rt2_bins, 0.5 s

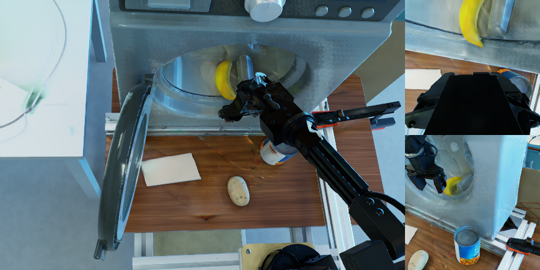R 278 83 176, 27 -1 -96, 20 -98 7, 45. Camera -2 250 817, 34 -14 -93, -3 -99 13

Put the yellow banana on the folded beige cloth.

0 157 138 124 119 101 129 36
